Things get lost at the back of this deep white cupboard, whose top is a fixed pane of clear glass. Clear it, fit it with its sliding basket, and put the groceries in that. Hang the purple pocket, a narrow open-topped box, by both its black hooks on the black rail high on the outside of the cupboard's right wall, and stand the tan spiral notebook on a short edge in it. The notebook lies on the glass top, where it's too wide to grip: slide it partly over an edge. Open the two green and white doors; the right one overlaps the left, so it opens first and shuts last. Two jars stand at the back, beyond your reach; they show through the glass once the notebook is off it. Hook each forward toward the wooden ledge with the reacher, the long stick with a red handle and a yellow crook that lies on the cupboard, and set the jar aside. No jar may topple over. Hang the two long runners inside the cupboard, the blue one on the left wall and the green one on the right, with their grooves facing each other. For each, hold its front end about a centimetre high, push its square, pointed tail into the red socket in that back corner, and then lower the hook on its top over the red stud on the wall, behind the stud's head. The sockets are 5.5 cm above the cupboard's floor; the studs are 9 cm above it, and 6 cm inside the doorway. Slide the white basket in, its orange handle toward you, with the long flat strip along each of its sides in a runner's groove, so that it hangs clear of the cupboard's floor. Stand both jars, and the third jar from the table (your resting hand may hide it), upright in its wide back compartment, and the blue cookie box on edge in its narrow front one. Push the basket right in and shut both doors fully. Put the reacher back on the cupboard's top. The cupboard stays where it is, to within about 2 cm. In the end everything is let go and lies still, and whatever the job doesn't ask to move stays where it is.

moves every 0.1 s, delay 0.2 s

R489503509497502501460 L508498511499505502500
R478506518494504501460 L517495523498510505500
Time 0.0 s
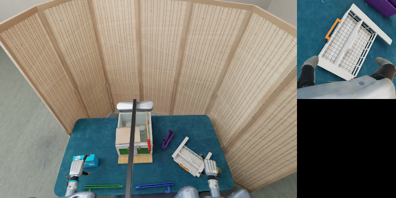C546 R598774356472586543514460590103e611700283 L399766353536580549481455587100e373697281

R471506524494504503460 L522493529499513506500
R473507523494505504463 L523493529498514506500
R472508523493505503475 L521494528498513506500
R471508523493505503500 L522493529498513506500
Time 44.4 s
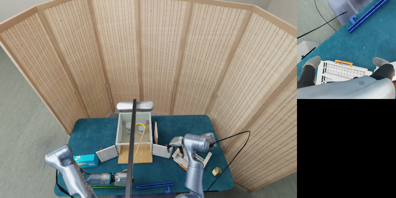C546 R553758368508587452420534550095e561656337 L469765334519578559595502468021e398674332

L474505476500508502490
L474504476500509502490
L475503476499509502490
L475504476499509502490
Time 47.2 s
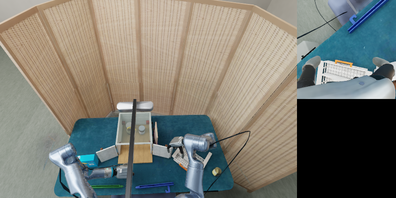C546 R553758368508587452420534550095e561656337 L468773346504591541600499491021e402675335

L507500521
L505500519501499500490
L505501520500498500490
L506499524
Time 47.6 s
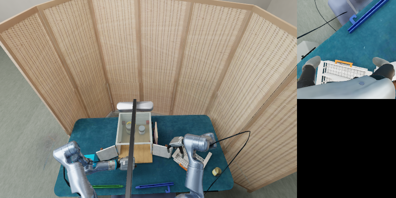C546 R553758368508587452420534550096e561656337 L471773356503591542600499495021e406674337

L504500512
L503500510501499500490
L504501510
L504500511
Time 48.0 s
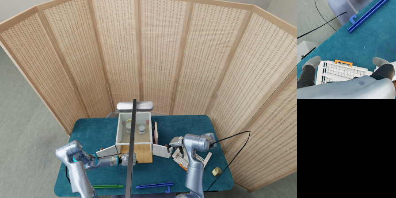C546 R553758368508587452420534550096e561656337 L472773364502591542600499497021e408674338

L503500510500499500490
L503500508
L503500507
L503500507
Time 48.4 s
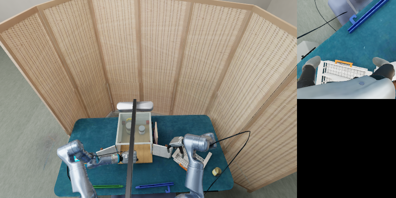C546 R553758368508587452420534550096e561656337 L473773367501591542600499499021e409674339

L502500507501499501490
L502500504
L502500501
hold
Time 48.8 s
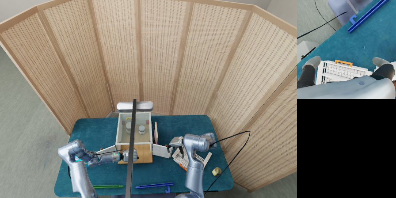C546 R553758368508587452420534550096e561656337 L473773370500591542600500500021e410674339

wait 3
L501509500
L501517500
L500527500499501500490
L499532502
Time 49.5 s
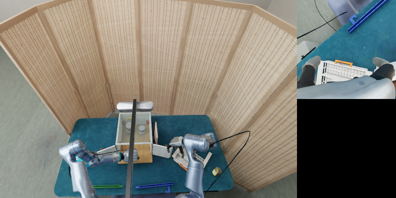C546 R553758368508587452420534550096e561656337 L474775370500591542600500500021e411677340

L498535503499500500490
L498535503
L498534502
L498534502499499500490
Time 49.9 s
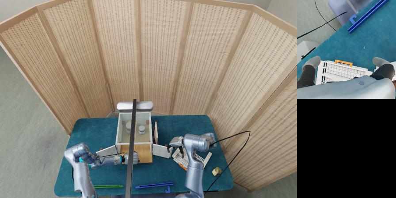C546 R553758368508587452420534550096e561656337 L474786370501591540600500499021e412687341

L497526501
L497518500
L496508494
L495503488
